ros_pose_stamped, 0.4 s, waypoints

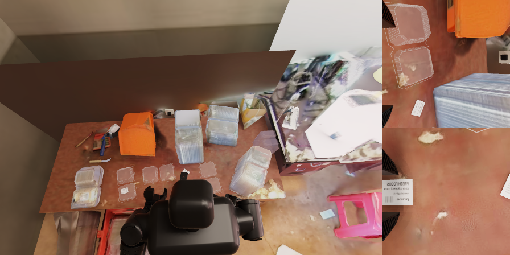R 216 66 21, -1 0 -100, -19 -98 0, 50. L 252 222 195, 78 -15 -61, -17 -98 2, 94. Camera -36 -8 1497, 49 -1 -87, -5 -100 -2
right_pose: {position: {x: 0.2163, y: 0.0657, z: 0.0205}, orientation: {x: -0.995, y: 0.097, z: 0.006, w: 0.001}}
right_gripper: {position: 0.0504}
left_pose: {position: {x: 0.2520, y: 0.2217, z: 0.1947}, orientation: {x: 0.895, y: -0.074, z: 0.438, w: 0.046}}
left_gripper: {position: 0.0944}

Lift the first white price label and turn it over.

right_pose: {position: {x: 0.2196, y: 0.0644, z: 0.0107}, orientation: {x: -0.996, y: 0.092, z: 0.000, w: 0.000}}
right_gripper: {position: 0.0503}
